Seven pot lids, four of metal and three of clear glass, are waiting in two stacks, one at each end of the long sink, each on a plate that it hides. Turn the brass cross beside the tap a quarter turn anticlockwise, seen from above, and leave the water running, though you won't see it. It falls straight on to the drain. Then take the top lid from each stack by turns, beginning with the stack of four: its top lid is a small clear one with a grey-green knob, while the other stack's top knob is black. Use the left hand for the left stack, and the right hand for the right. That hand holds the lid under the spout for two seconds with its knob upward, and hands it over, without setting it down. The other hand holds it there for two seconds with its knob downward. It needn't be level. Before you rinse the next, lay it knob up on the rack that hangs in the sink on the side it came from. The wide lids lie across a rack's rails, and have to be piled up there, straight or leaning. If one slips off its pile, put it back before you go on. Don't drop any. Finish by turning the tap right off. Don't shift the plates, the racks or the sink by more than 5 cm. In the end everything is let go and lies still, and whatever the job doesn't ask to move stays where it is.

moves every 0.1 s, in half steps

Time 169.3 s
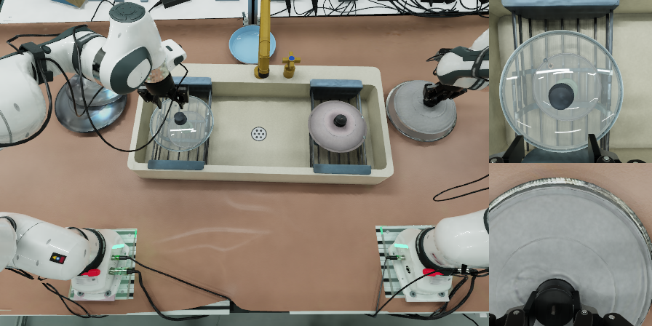C572 R664736392501600500600499499037e643597300 L438699364500600500600500499065e384590266

R500410496
R500394496
R503388495
R501390494
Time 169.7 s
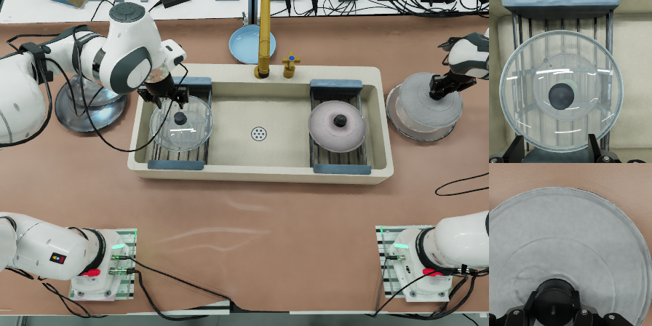C572 R663722392499600501600501499037e643594292 L438699364500600500600500499065e384590266

R498394490
R486402487497500496490
R475408484
R457420479496502498490
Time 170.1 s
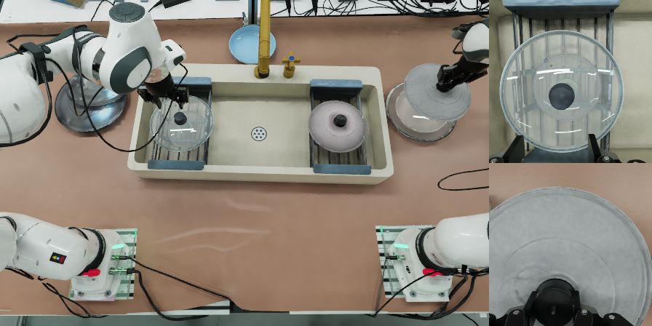C572 R659709391497600501600503501037e642591284 L437699364500600500600500499065e384590266

R443430475
R431444472496504498490
R424456469498504499490
R421466465497506501490
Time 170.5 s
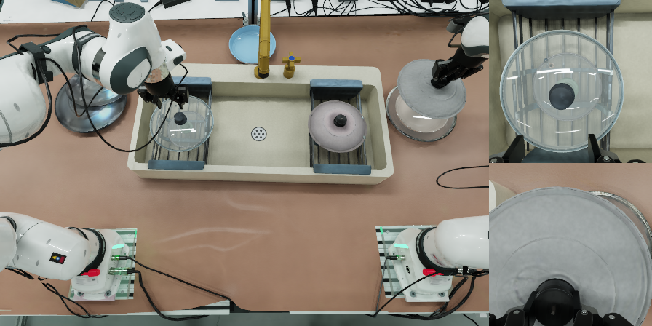C572 R648701388496600500600504502037e640589277 L437700364499600500600501499065e384590266

R419470462497506501490
R417472461498506504490
R414470462498508504490
R414470462500508504490 L517490501500500487477
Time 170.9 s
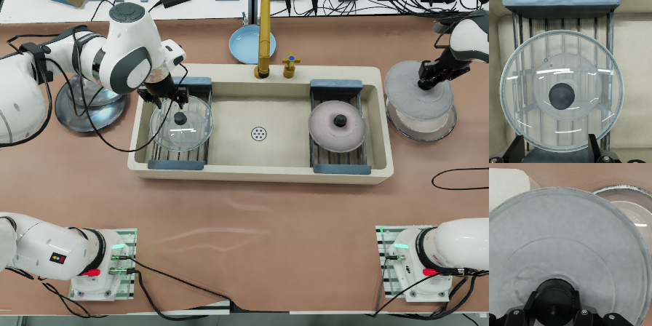C572 R635698384494600500600506502037e639588272 L438700364500600499600500499065e383590266

R415470460500508504490 L532480502499500473477
R415470460499508506490 L543470507500500462479
R415470460499508506490 L540462510502500459494
R417468461497506505490 L538460509504500460500
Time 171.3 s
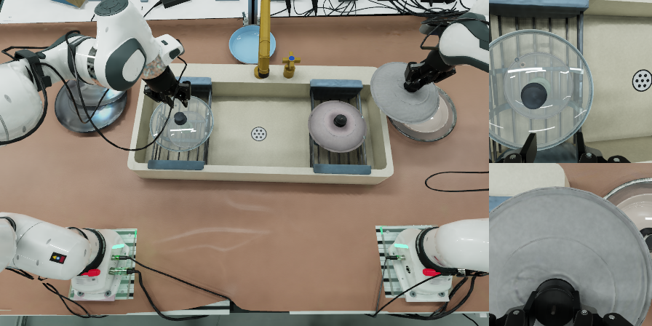C572 R622694380490599500599510502037e638588267 L445696364519598497598481500042e383590265

R416468463498506504490 L538460505504500460500
R416468463498508504490 L541460502504500460500
R416470463500508504490 L542462500504500458500
R416470463500508504490 L544462501503500457500
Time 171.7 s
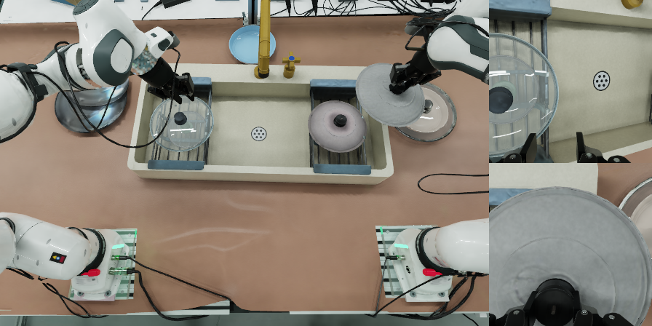C572 R608691376487599500599513502037e637588263 L452691366540591498591460500042e382590264

R418470463500508504490 L544462501503500457500
R418470463498508504490 L545462499502500459500
R418470463497508505490 L547464498502500459500
R417470465497508505490 L547464498502500459500
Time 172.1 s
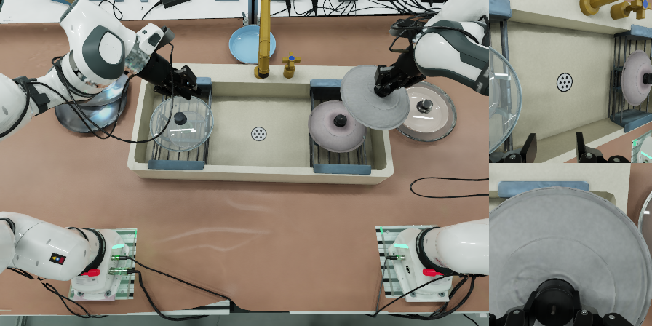C572 R595688371484599500599516502037e637588260 L459685367560580498580440501042e381590264

R418472468499508506490 L548464496502502459500
R416474471499508506490 L548464496502502459500
R414476475499506506490 L551464495500502458500
R411478482500506509490 L550466497498502457500
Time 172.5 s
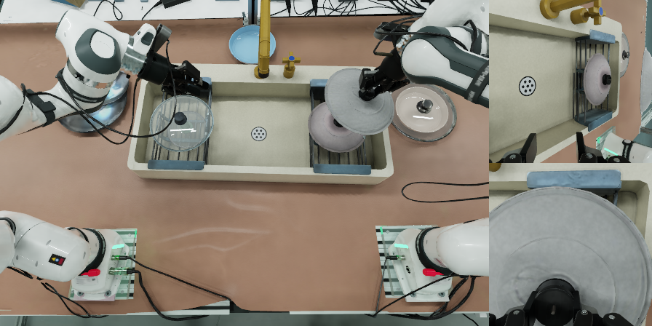C572 R582686366480598499598520502037e636588258 L467679367577564500564423500042e380590264

R408482490500508509490 L552468498498504457500
R405486499502508510490 L553472501498504457500
R404490506501508512490 L554474503498504457500
R401498513501508512490 L554474503497504459500
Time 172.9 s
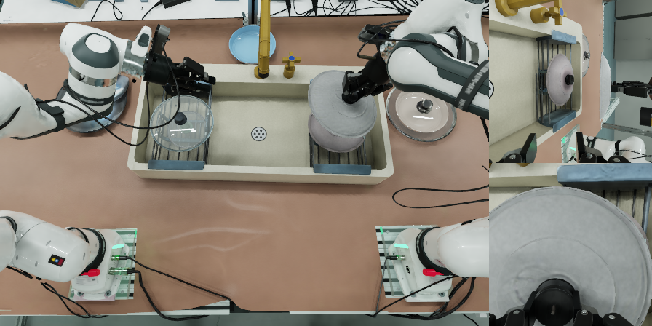C572 R569684363475597500597525503037e636588258 L474673367589545500545411500042e380590267

R398504518498508513490 L554474503497504459500
R396510524498508513490 L539484503498502471500
R393512525496508514490 L525492503499502484500
R391512526496508514490 L514498502499502493500
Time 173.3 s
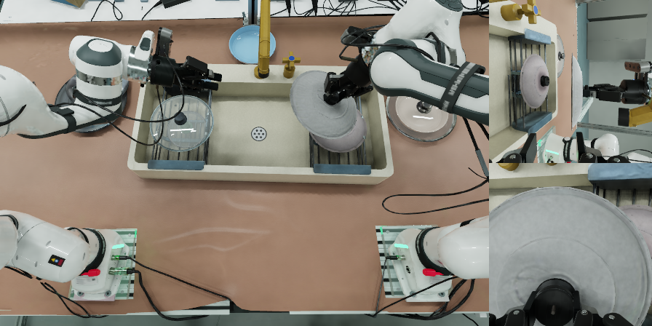C572 R555685363468595501595532502037e634588262 L478671368595532500532405501042e382591270

R391512526496508514490 L511498501
R389510525498506514490 L509496500
R389510525498506514490 L509498500
R390510523498506514490 L508500502
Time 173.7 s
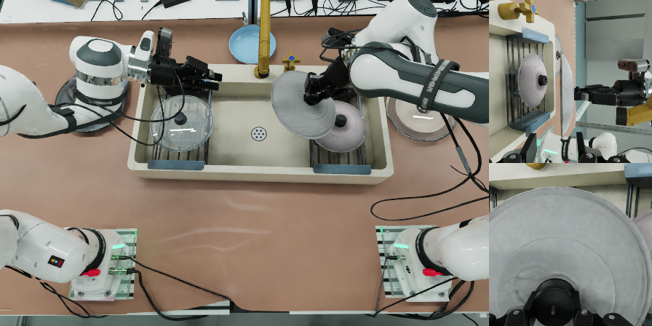C572 R541687363462592501592538503037e630588268 L479670367595531499531405501042e381591270

R390510523496508514490 L507500503
R394510523496508514490 L506502505
R403510523497508512490 L504502506
R415508522497506512490 L502500505
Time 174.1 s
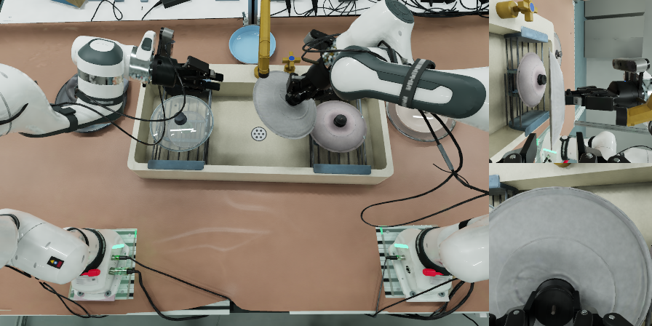C572 R528688364457590500590543502037e627590274 L479670368595530499530405501042e382591271

R439506522497506507490
R446504521497506507490
R453502520497508505490
R453500520497508505490
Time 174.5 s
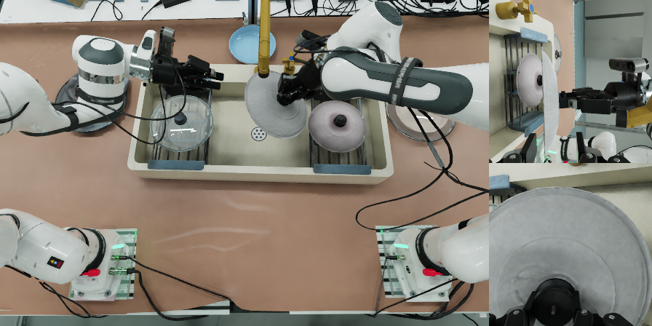C572 R523689364454589500589546502037e625590277 L480670368595530499530405501042e382591272

R455502516497508505490
R457502517497506505490
R459502516497506505490
R459502516497506505490
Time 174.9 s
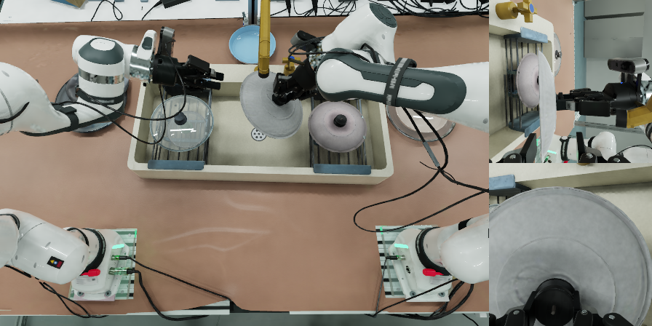C572 R519689364453588500588547502037e624591279 L480670368595530499530405501042e382591272

R459502516497506505490
R465502517496506505490
R470502517496506505490
R476500518496506503490
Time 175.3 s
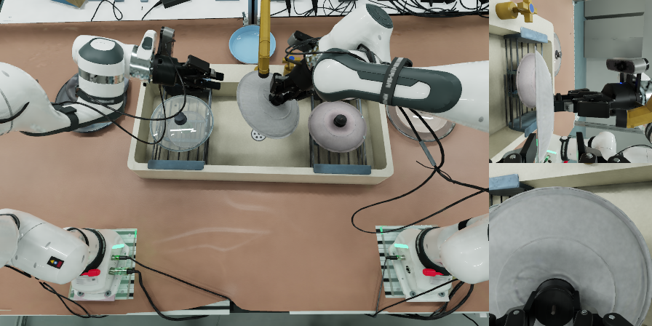C572 R517689364452588500588548502037e623591280 L480670368595530499530405501042e382591272

R479500517496506503490
R480500515496506503490
R482500516496506503490
R482500514497506501490
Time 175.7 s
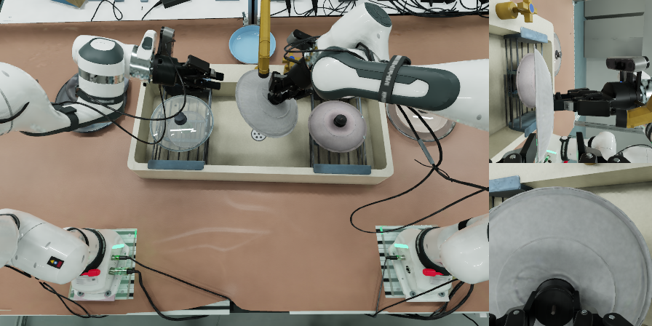C572 R516689365451587500587549501037e622592281 L480670368595530499530405501042e382591272

R486502511
R493502506
hold
R504500500
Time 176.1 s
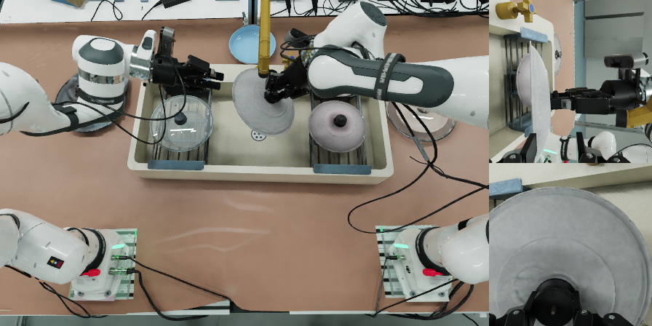C572 R514690366451587500587549498037e621592283 L480670368595530499530405501042e382591272

R507498499
R507498499
R507498499
R507498499
R507498499
R507498499
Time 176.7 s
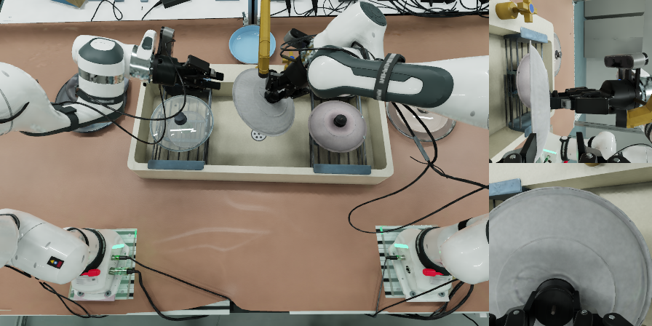C572 R514690367451587500587549499037e621592283 L480670368595530499530405501042e382591272

R505498498
R505498498
R504498497
R504498497
R504498497
R504498497
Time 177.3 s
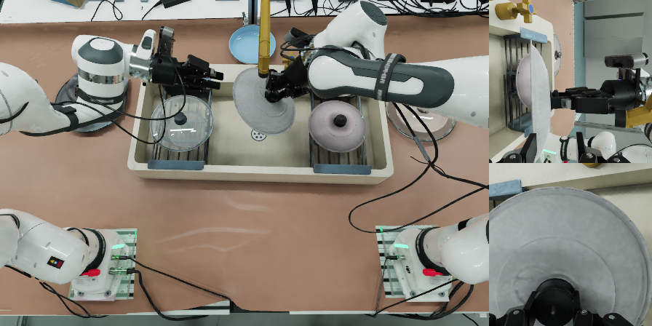C572 R514689367451587500587549499037e621592283 L479670368595530499530405501042e382591271

R504500497
R504502497
R504504495
R504504495
R504502497
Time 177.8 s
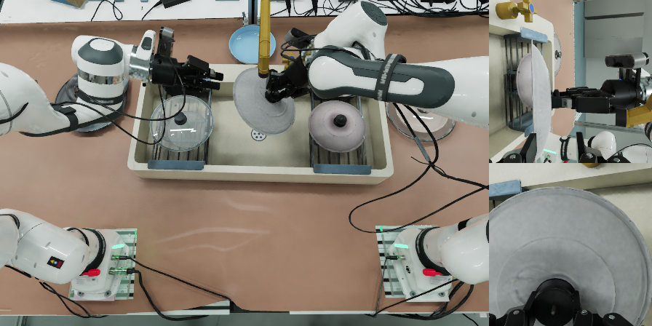C572 R515689367451587500587549499037e621592283 L479670368595530499530405501042e382591271

hold
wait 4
R503504499499500515490
R505506498500500529490
R507508499503498541490 L524508500
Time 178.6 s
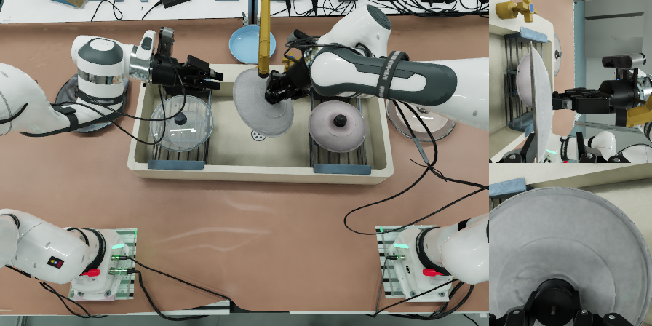C572 R514690366445583499583555498037e622592282 L479670368595530499530405501042e382591271

R515510505505498545490 L547516500
R519510507505500545490 L568524501
R518508509505500545490 L582530508
R514504509505500531490 L588532515
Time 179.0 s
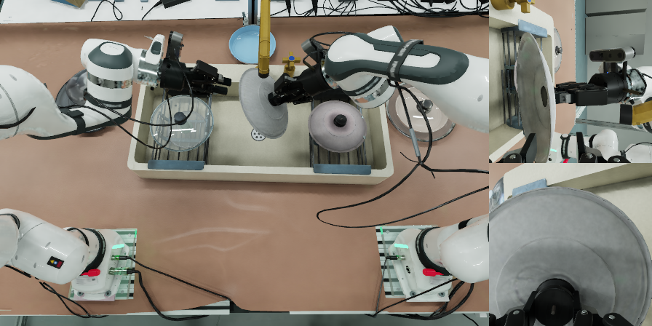C572 R516692366428569500569572498037e623592281 L486672364595531497531405501042e383591272

R506498505504500520490 L587532521
R499492502502500510490 L578528528
R493488501503498508490 L570524531
R493488501503498508490 L552518531
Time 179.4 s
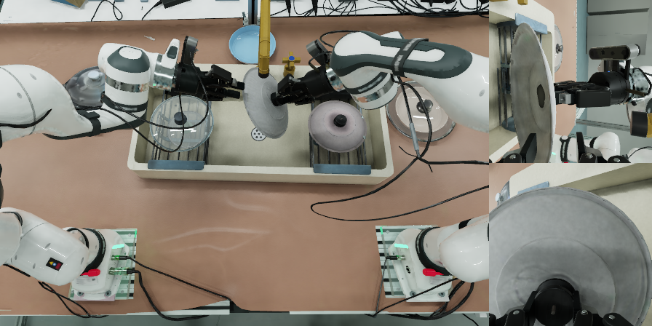C572 R517692366426567501567574499037e624591281 L494675364595531497532405502042e386592275

R494490499501498507490 L538514531
R496492500502498505490 L528510529
R499496502 L525508527
L523508526
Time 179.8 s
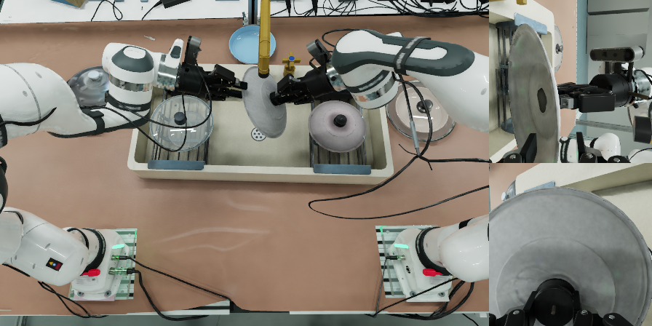C572 R517691366424565501565576500037e624591281 L496675365595531497531405502042e387593276

L524508525
L521510521504498497460
L515510516503500499460
L506506510500500500460
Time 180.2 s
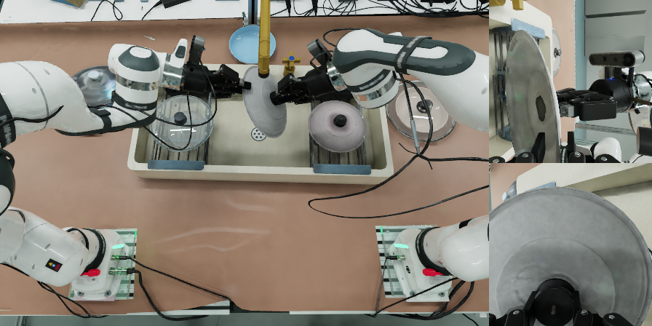C572 R517691366424565501565576500037e624591281 L499676367595530498530405501018e389594279

L499500506500500500475
L495500502500500500489
R496496500 L488504501
R494496499 L488504501
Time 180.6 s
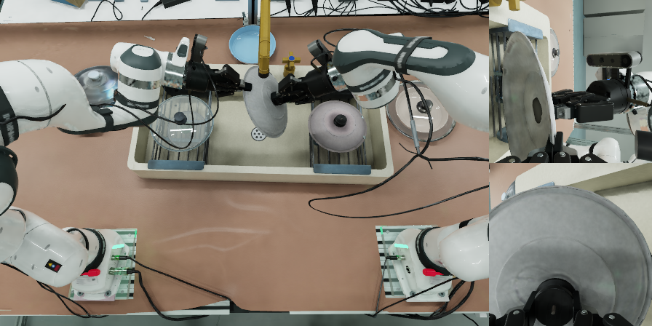C572 R518692366424565501565576500037e624591281 L500676367595530498530405500004e389594279

R494496499 L488504501
R496496500 L490504502
R496498500 L490506502
R496498500 L491506500
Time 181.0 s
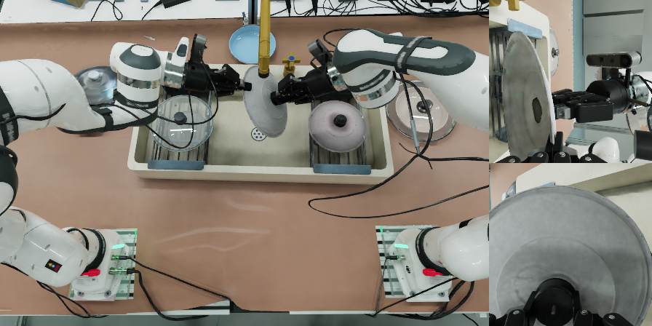C572 R517691366424565501565576500037e624591281 L500676367596529498529404500004e389594280

R496498500 L491506500
L491506500
L491506500
R498500499499500502531 L491508500
R498500499500500500531 L493508501
R498500499500500500531 L494508499
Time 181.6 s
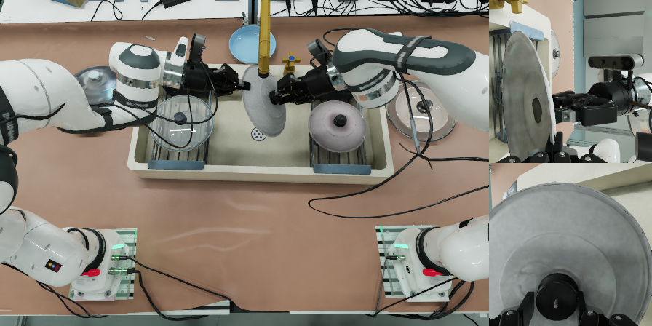C572 R517691366423564501564577501052e624591281 L498677369595530499530405501004e389594280

R500502500498502499522 L498502495
R506508501498502499509 L509488485
R508512502 L515482483
R508512502 L514480484
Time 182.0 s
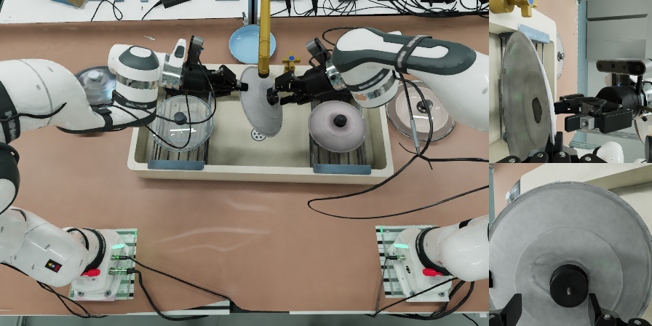C572 R516690366423564501564577501067e624591281 L497679369595531499531405502004e389594280

R508512502 L510480487
R508512502 L506482492
R508510502 L501486498
R504506502 L497492501
